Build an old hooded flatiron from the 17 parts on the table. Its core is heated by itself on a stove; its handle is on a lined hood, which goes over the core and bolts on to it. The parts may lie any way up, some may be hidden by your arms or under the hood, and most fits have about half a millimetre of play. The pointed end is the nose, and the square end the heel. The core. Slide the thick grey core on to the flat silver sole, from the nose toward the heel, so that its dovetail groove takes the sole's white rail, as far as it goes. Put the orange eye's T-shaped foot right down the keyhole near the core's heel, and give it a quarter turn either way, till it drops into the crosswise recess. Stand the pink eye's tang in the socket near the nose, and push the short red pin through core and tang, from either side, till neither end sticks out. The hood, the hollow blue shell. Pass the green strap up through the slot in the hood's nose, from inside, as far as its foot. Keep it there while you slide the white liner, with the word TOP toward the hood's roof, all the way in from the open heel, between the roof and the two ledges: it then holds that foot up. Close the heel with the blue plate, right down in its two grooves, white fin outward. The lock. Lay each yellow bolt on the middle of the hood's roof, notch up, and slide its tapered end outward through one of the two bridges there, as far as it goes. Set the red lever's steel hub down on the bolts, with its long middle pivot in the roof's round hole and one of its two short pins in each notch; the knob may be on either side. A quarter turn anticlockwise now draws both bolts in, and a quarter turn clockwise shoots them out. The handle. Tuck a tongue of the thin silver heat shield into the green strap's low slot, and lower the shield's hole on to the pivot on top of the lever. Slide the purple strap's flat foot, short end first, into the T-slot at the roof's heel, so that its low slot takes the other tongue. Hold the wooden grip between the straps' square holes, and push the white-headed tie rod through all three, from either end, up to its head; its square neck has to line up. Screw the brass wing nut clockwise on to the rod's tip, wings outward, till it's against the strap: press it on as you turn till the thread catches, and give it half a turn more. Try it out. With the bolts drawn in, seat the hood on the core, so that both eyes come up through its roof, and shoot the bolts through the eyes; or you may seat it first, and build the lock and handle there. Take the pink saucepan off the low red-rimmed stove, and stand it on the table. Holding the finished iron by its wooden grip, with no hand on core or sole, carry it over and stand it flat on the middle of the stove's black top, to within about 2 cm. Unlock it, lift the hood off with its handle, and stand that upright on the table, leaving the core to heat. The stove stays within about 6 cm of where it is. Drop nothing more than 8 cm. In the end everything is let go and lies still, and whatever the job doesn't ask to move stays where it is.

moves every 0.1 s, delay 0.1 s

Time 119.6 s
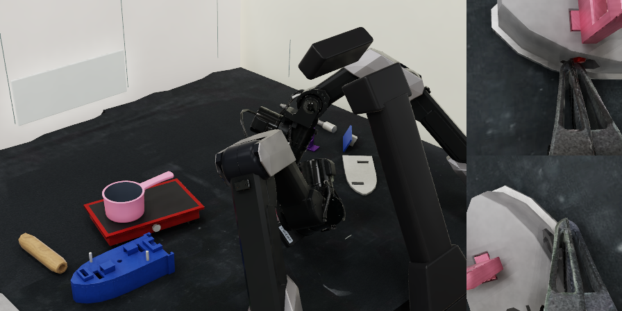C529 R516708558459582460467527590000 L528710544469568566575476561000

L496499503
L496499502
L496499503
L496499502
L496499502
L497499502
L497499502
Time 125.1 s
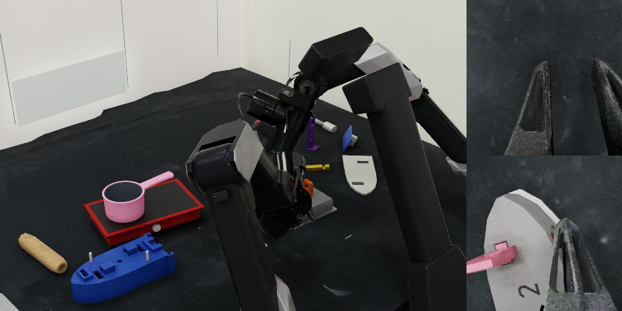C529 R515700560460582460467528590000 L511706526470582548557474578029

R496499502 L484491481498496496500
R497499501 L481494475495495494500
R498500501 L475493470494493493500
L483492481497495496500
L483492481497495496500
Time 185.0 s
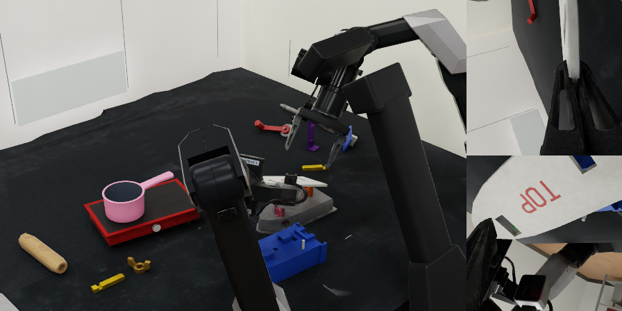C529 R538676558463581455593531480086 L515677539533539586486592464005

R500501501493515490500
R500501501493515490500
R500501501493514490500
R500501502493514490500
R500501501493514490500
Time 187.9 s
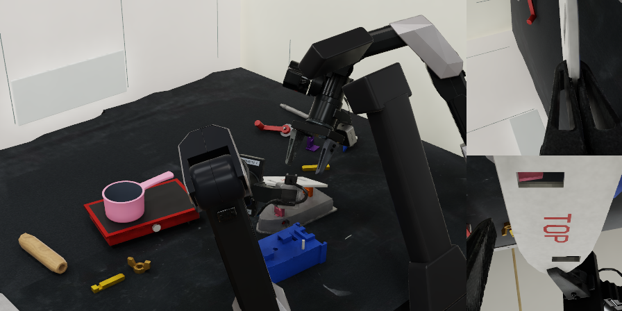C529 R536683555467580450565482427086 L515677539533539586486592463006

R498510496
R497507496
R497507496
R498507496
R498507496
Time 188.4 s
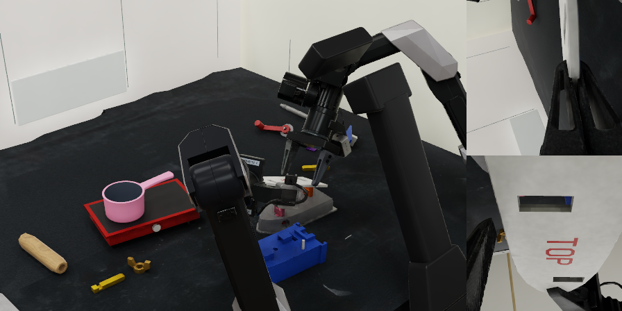C529 R535687553468580449567481428086 L515677539533539586486592463006

R498505497
R499505497
R499505497
R499504498500500499469
R500502499500500499469
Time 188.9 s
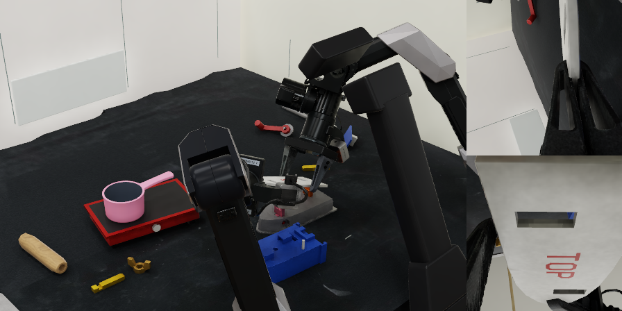C529 R534689552468580449567481428080 L515677539533539586486592463006

R500500499500500500482
R500500499499500500484
R500499500499500500484
R500499500500500500484
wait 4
L500499500501500500516
L500499500501500500516
L500500500500500500512
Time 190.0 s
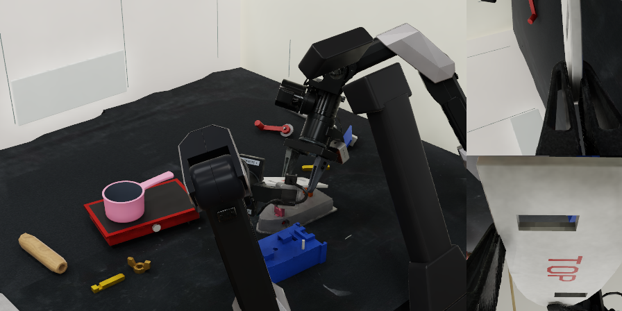C529 R534690552468580449566480428072 L514677540533538586486592464014

L501502499
L501502499
hold
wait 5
L497497492
L494494485
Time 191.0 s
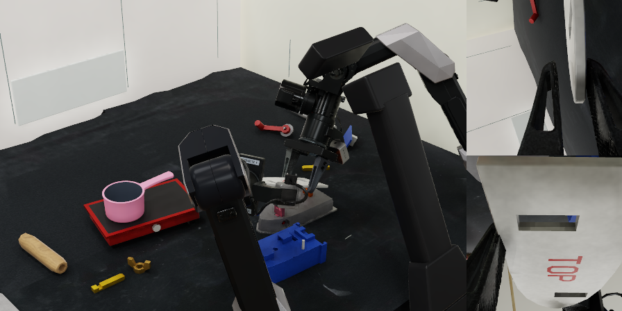C529 R534690552468580449566480428072 L515677539533539586486592464020

L493492487
L493491489
L495493490
L495494490
L495494492
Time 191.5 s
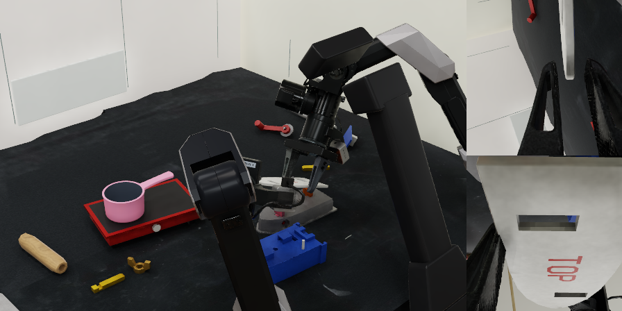C529 R534690552468580449566480428072 L513675533534539586486592464020

L496494493
L496494493
L496495493
L496496493
L497497496
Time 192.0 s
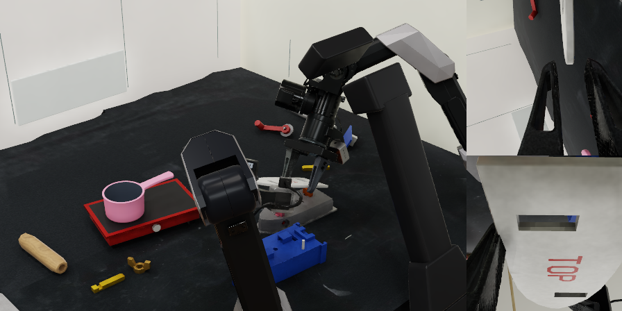C529 R534690552468580449566480428072 L512673530534539586486592464020

L498497498
L498498499
L498498500
L498499500
L498498500
L499498500
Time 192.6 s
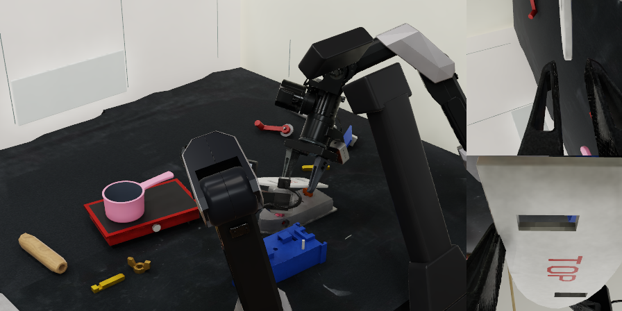C529 R534690552468580449566480428072 L511673529534539586486592464020

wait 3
R512506499504501499490 L499501497496502503509
R525512499508502497490 L498502493492504506509
R535513498510501496490 L497499492491504507505
R535511499510501497490 L498498492491504507500
R533510498509502497490 L500499492491505507500
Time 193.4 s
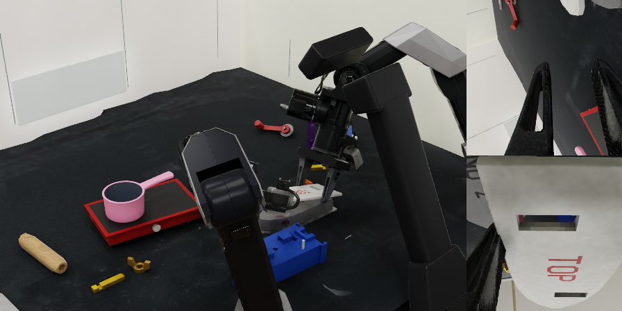C529 R543695551472587459564485425072 L511674526535551579476586455029

R533511498510502497490 L500500492491505507500
R534513498511501497490 L500501492490505507500
R533513497509501497490 L500501493490505506500
R530516495509501497490 L500502492489506507500
R528520493511502497490 L499505490487507509500
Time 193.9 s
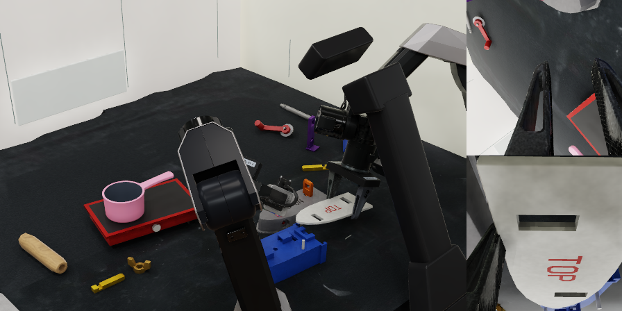C529 R560704550478595479561496421072 L510675521533570564459571443029

R521515493508501497490 L500504494491505506500
R514509495503499497490 L501503494490505506500
R503502499 L500505489487507509500
L501505488485508510500
L500506488485508510500
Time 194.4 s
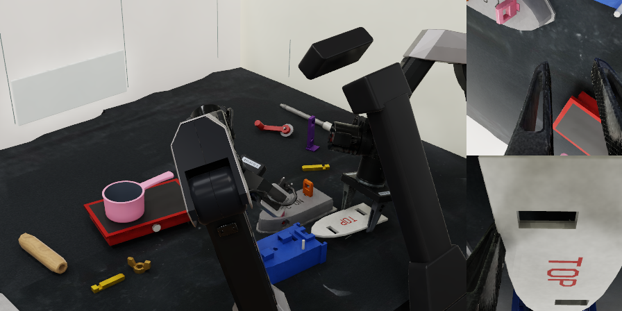C529 R565707548481597485560500420072 L510676515527584547445554436029

L501506488485508510500
L501506488484508510500
L501506488484508510500
L501506489484508510500
L501507489484508510500
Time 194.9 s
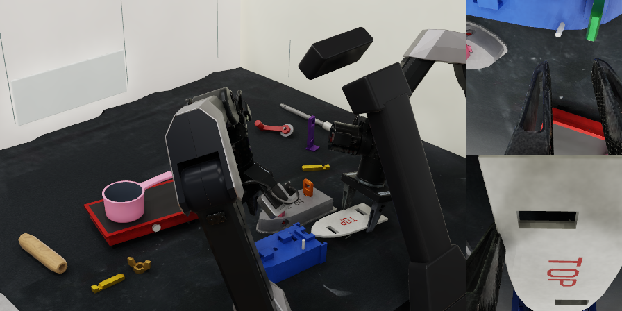C529 R565707548481597485560500420072 L509679507512598518427521435029

L501507490485508511500
L501512494489506507500
L502515498494504503500
L501515499497502502500
L500513498497501502500
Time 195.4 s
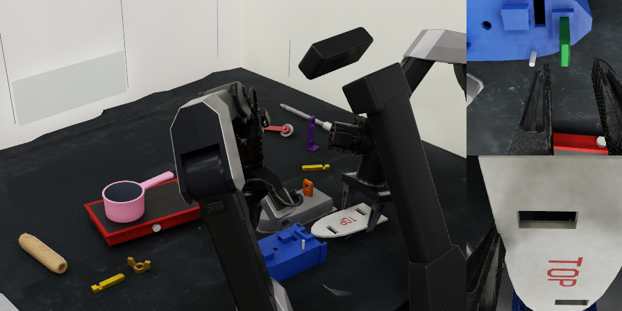C529 R565707548481597485560500420072 L509683504503600504421505439029

L500511498497501502500
L500510498498501502500
L500510498
L499510498498501501500
L499508499
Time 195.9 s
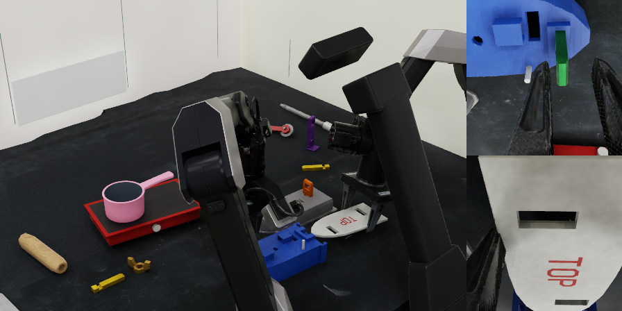C529 R565707548481597485560500420072 L509687503501600502420502440029

L500505499
L500503500
L500502500
L500502500
L501502500
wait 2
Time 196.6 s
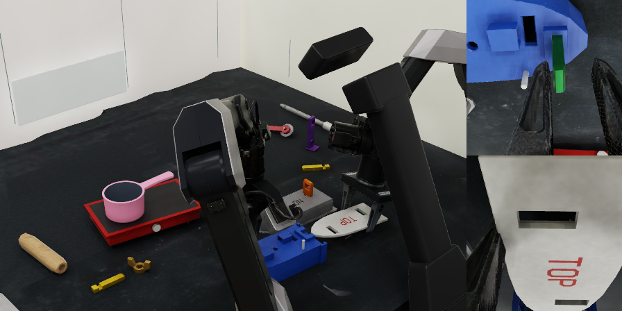C529 R565707548481597485560500420072 L509688503501600501420501440029

hold
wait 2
L499507506499499500500
L498512511
L498513512
L500512506
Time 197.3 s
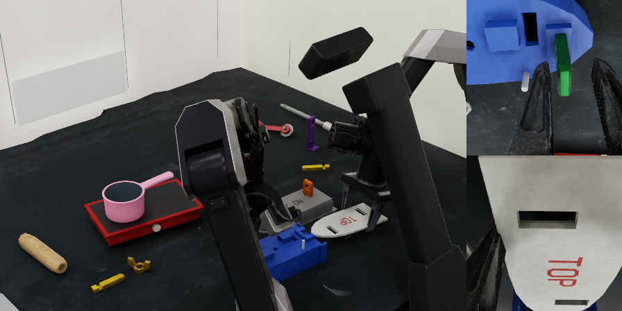C529 R565707548481597485560500420072 L508692506500600500420500440029

L501510502
L501509500
L500509500
L500508500
L501507499
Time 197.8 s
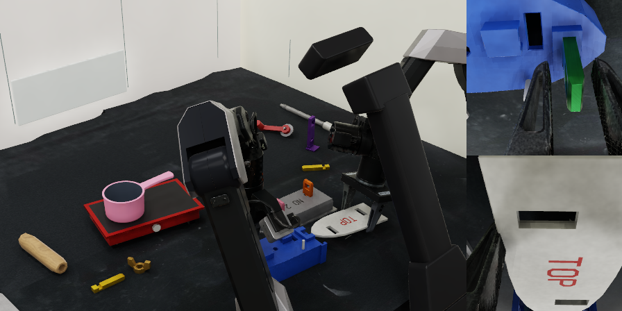C529 R565707548481597485560500420072 L508696507500600500420500440029

L501507499
L501506499
L501503500500499499471
L501501500500499499471
L500500500500500500485
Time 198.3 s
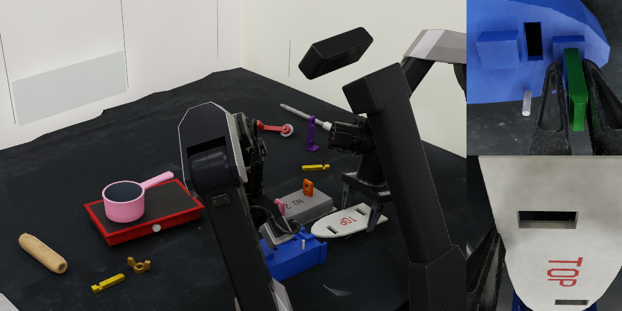C529 R565707548481597485560500420072 L508698507500600500420500440008

L500500500500500500493
L500500500500500499493
L500500500500500500493
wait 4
L500493500
L500486500
L500481500501500500493
L499480502
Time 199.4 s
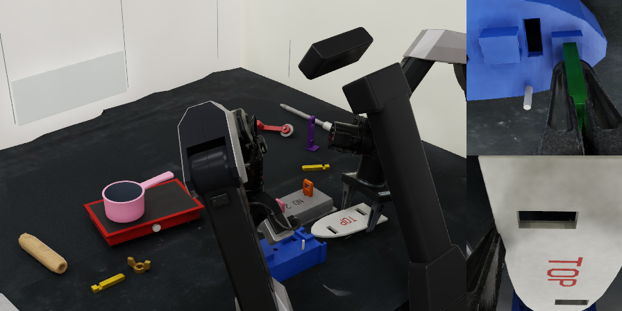C529 R565707548481597485560500420072 L508695506501600498420500440008

L499480502
L499480502
L499486502
L498493502
L498496501
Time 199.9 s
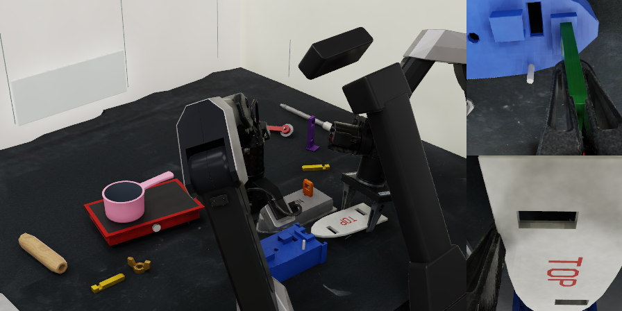C529 R565707548481597485560500420072 L508689506501600498420500440008

L499496501
L499496501
L499496501
L499497501
hold
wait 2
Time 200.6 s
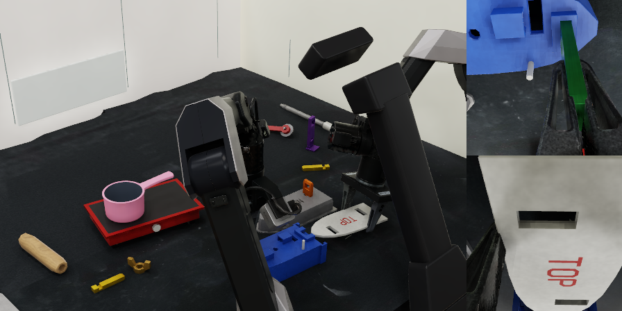C529 R565707548481597485560500420072 L508688506501600500420500440008

hold
R500500501503499496490
R501501502505499493490 L500501500500500499493
R497501498503498495490 L500500500
R494501495502499498490 L500499500
R495500495
R495500494
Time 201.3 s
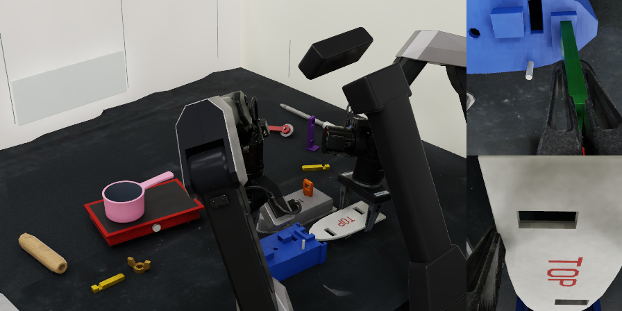C529 R564707548486599491560501420072 L508688507501600500420501440008

R495500494
R494500495
R495499495
R494499495
R494499494
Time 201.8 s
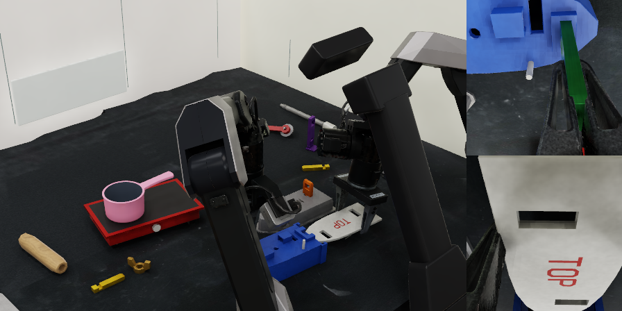C529 R562707546486599491560501420072 L508688506501600500420501440008

R495499495
R495498495
R495497495
R494498494
R494498494
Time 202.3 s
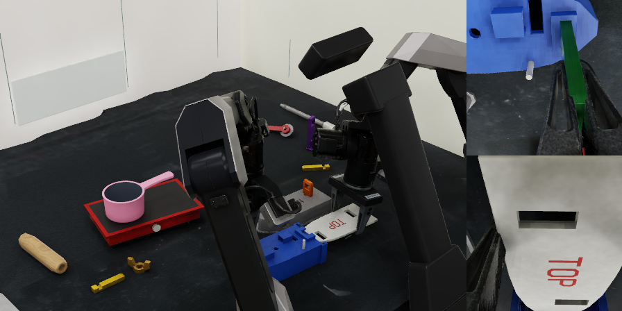C529 R559706544487599491560501420072 L508688506501600500420501440008

R494498495
R494499495
R493499494
R494499494
R493499494
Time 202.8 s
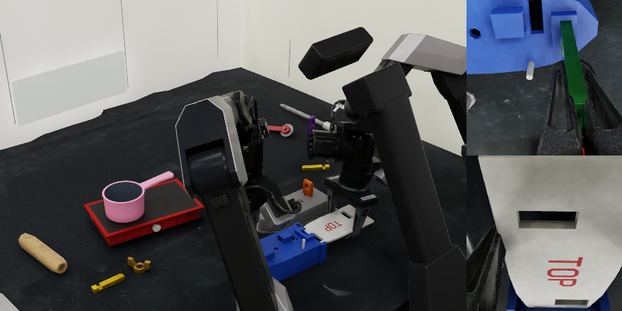C529 R557706542487599491560500420072 L508688506501600500420501440008

R493499494
R493499494
R494499494
R494499494
R494499494
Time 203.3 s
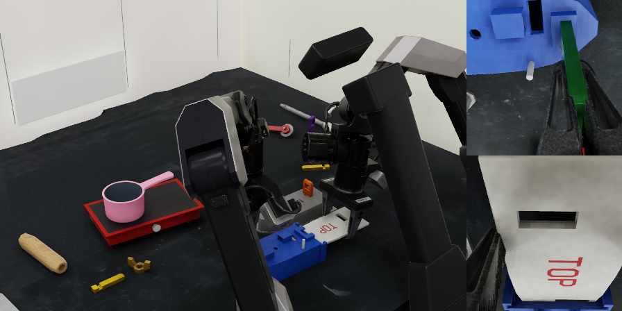C529 R554706540487599491560500420072 L508688506501600500420501439008

R493499494
R493499494
R493499494
R496499496
R498499497
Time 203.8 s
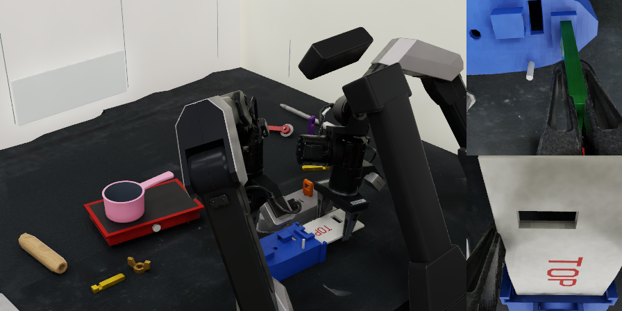C529 R552706539487599491560500420072 L508688506501600500420501439008

R499499498
R499499498
R499499499
R499499499
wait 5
R498500499499499500490
R496501498
R494502497
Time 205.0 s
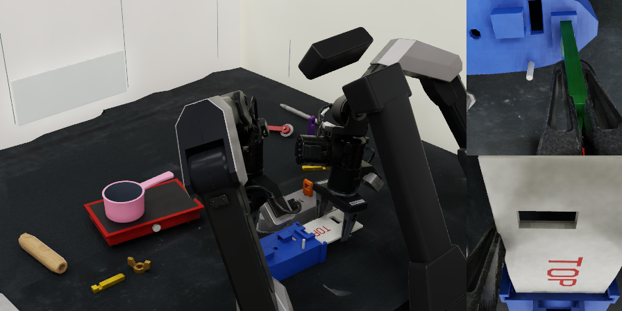C529 R550706538487599490561500421072 L508688506501600500420501439008

R494502496499500500490
R494501495
R494500495
R496501496
R495501496
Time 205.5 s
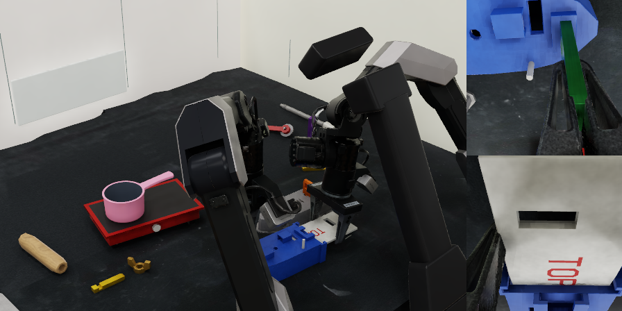C529 R548707536487599489561500421072 L508688506501600500420501440008

R495500496
R495500496
R496501496
R495501495
R496501496
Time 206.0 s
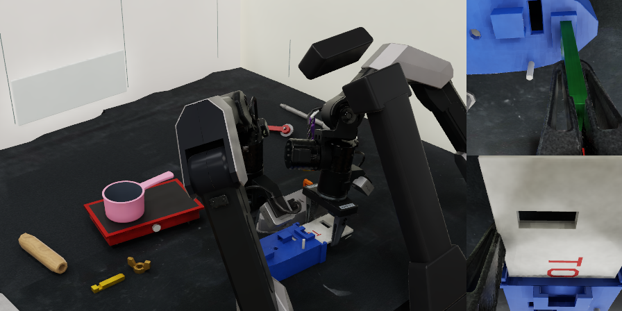C529 R546707534487599489561499421072 L508688506501600500420501440008

R498501498
hold
hold
hold
R500500500500500500514
R500500500500500500508
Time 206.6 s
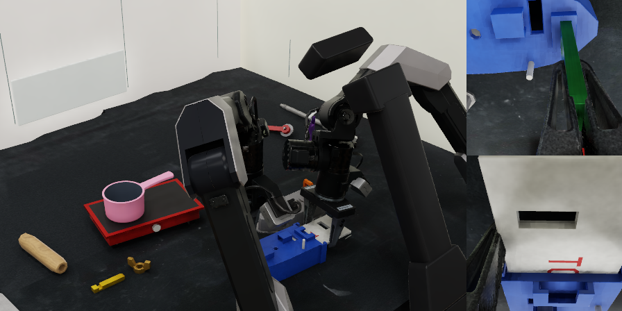C529 R545707534487598489561499421075 L508688506501600500420501440008

hold
hold
hold
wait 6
R504500505497500503500
R509500509494500507500
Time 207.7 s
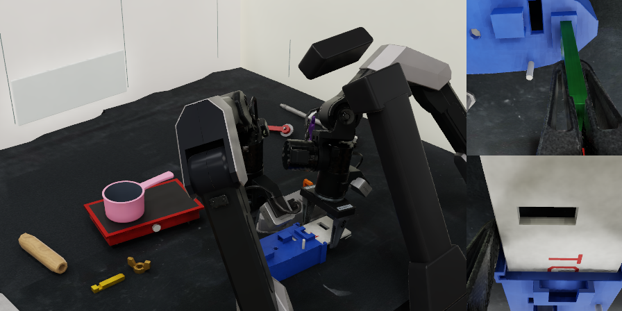C529 R544707533486598488562499421080 L508688506501600500420501440008

R516499515492501510500
R518496517491502513500
R520495519490502513500
R520495519490501513500
R520496519490502514500
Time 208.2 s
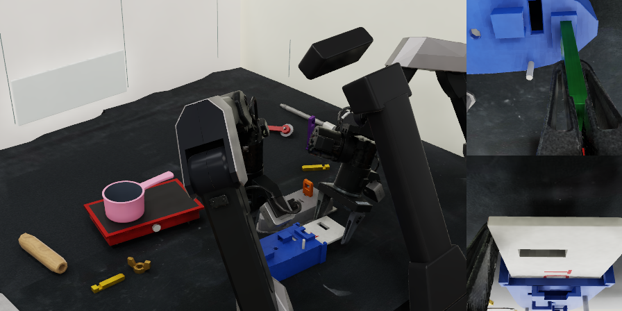C529 R552707539466590472562499422080 L508688506501600500420501440008

R520496518490502514500
R514497512495502508470
R507498506499502502469
R495498497500500501483
R489499493
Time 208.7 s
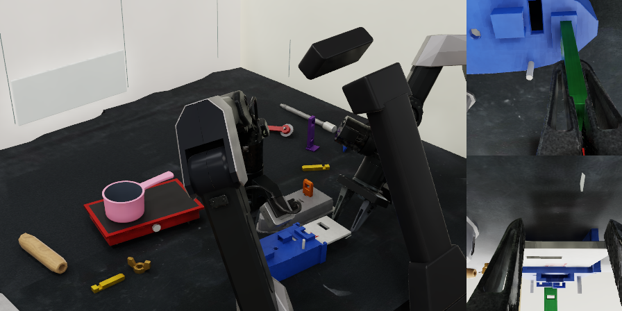C529 R557706543455582465561499421050 L508688506501600500420501440008

R487500489
R488501488
R488500489
R487499491
R489499492
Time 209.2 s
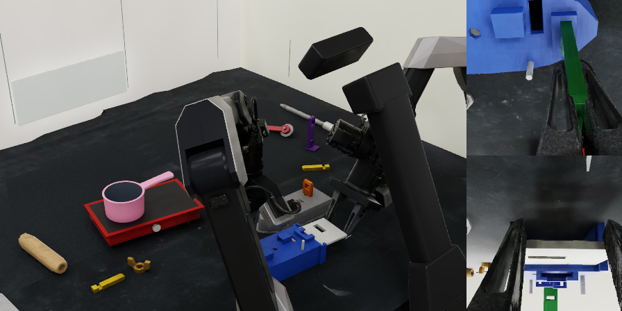C529 R552707539456583466561500421050 L508688506501600499420500439008

R493500495
R494500495
R494500495
R493499494
R493500494
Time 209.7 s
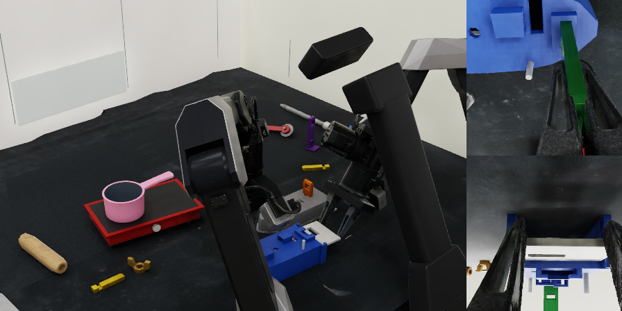C529 R549706537455582465561500421050 L508688506501600500421501439008

R495500496
R497500498
hold
hold
hold
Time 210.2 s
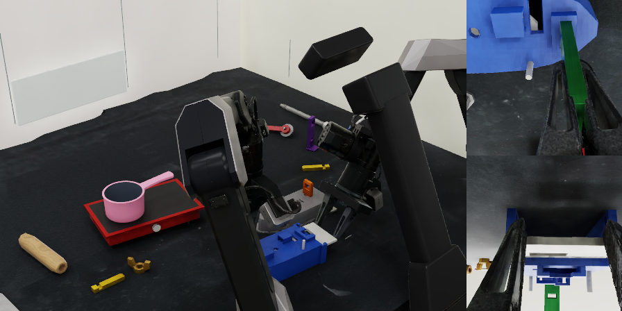C529 R548706536455582465561500421050 L508688506501600500421501439008

hold
R497500497
R495500495
R495500495
R496500495
R495500495
R495500495500501499500
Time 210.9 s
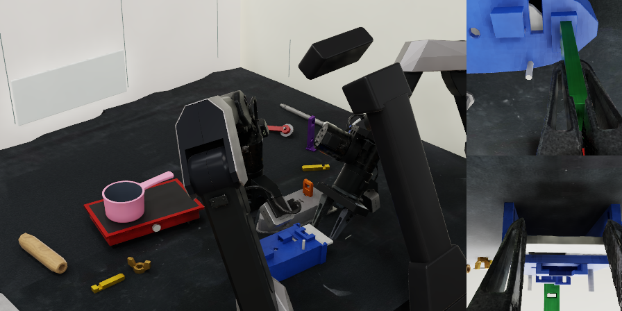C529 R546706534455582465561500421050 L508688506501600500421501439008

R495500496
R495500495
R496500496
R496500495
R495500495
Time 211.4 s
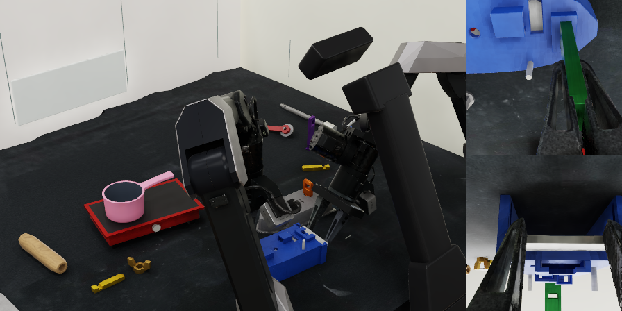C529 R544706532455582465560499420050 L508688506501600500421501439008

R495500495
R495501496
R495501495
R496500496
R496500496
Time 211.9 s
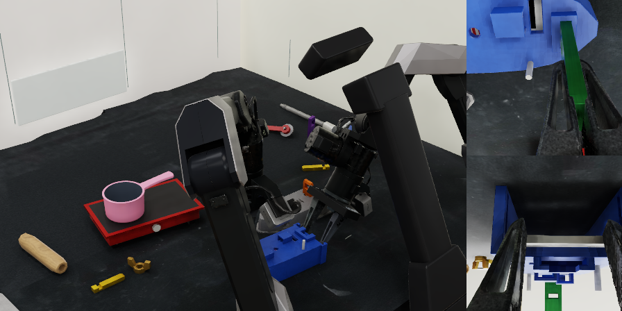C529 R541706530455582465560499420050 L508688506501600500421501439008

R495500496
R494500495
R495501496
R496500497
R497499498
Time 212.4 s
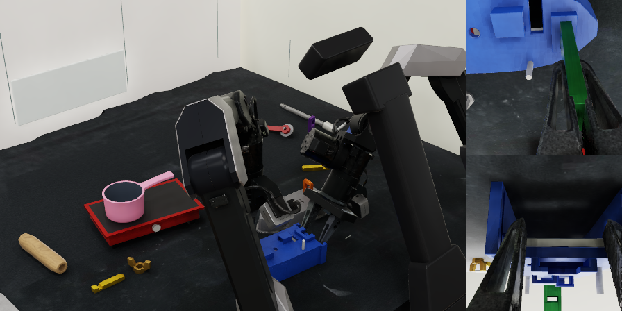C529 R540706529456583466561499420050 L508688506501600500420500439008

R498498499
R498498499
R498498499
R498498499
R498498499
R498498499
R501499502 L500501500
R504499505
R506500506500501501500 L500502501
R505499506
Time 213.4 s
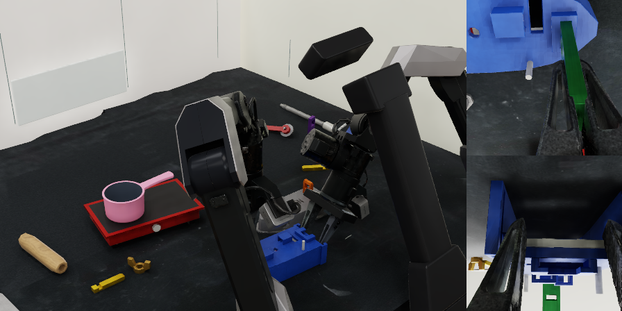C529 R540706529455582465560500420050 L508689506501600500420501439008

R505499506 L500502500
R507501507
R508501508 L499502499
R508501507 L499502498
R507502506 L499501498
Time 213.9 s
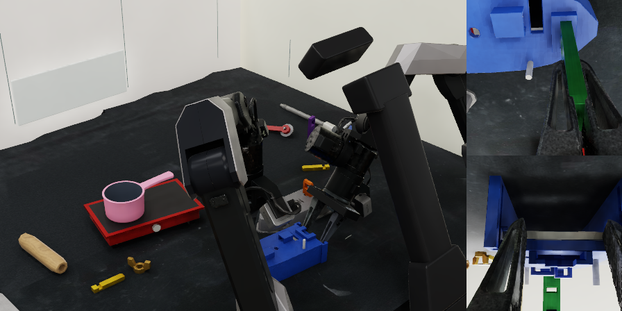C529 R541705530453581465560500420050 L508689507502600501421502439008

R505503504 L499501498
R504504504 L499501498
R504504504 L499501498
R504503502 L499501498
R503501501 L499501498
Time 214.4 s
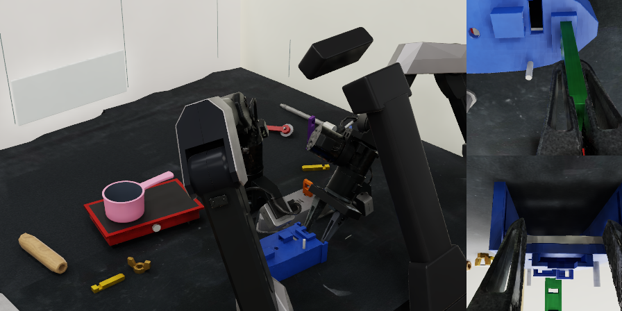C529 R542705531454582466560500420050 L508689507502600501421502439008

L499501498
hold
hold
L500500499500500500514
L500500499500500500512
L500500499500500500508
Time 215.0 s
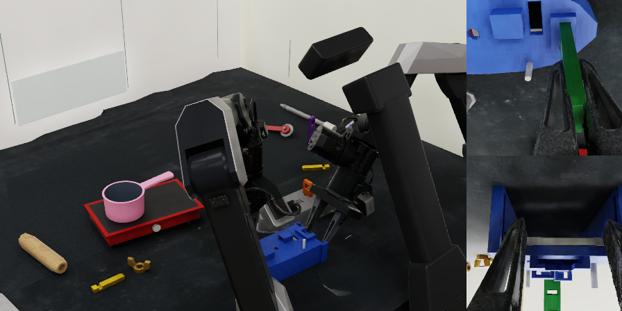C529 R542706531454582466560500420050 L508689506502600500421501439019

hold
hold
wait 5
R503496508503495501470 L500490501
R506492517507491502470 L500481501
R506487526509490503483 L500471502
